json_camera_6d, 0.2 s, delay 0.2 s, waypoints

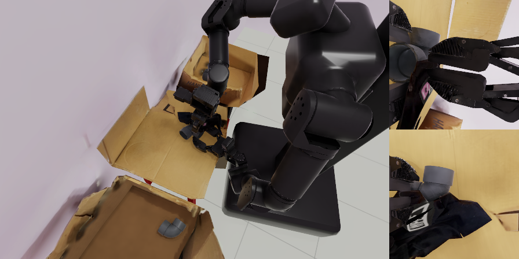R 15 -8 1016, -11 43 90, 52 -74 42, 9. L 18 15 1061, -75 -51 42, 64 -73 26, 57. Camera 1031, 0 -52 -86
{"right": {"position": [0.015, -0.008, 1.016], "rotation": [-0.846, -0.514, 0.142, 0.521, -0.743, 0.420], "gripper": 0.009}, "left": {"position": [0.018, 0.015, 1.061], "rotation": [-0.175, -0.461, -0.870, 0.636, -0.727, 0.257], "gripper": 0.057}}

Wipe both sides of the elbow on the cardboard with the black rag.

{"right": {"position": [0.041, 0.008, 1.011], "rotation": [-0.856, -0.493, 0.156, 0.510, -0.754, 0.414], "gripper": 0.000}, "left": {"position": [0.017, 0.014, 1.060], "rotation": [-0.178, -0.458, -0.871, 0.635, -0.729, 0.254], "gripper": 0.016}}
